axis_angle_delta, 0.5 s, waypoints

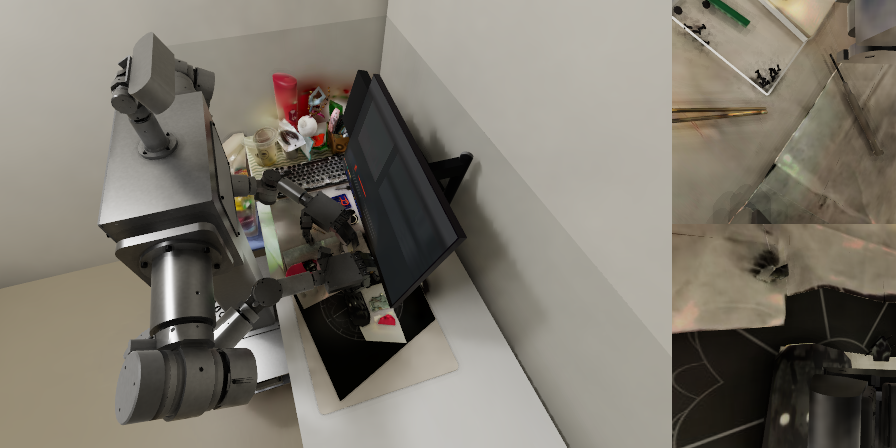R 338 -109 28, 2 18 -98, -90 43 6, 122, tips -60 -29 152, -101 -166 147, -77 -188 143, -6 -90 64. L 321 31 28, -22 -13 -97, 90 -42 -14, 97, tips -59 61 142, -81 170 130, -59 194 128, -11 105 32. Camera 181 -537 973, 16 55 -82, 96 -28 0

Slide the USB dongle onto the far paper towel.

right position: 0.0 0.2 0.4; rotation: 0.98 -0.08 0.17 0.9; gripper: 12.4; thumb: 0.0 0.0 0.0; index: 0.0 0.0 0.0; middle: 0.0 0.0 0.0; ring: 0.0 0.0 0.0
left position: -0.2 0.0 -0.1; rotation: 0.91 0.35 -0.23 0.6; gripper: 9.9; thumb: 0.0 0.0 0.0; index: 0.0 0.0 0.0; middle: 0.0 0.0 0.0; ring: 0.0 0.0 0.0
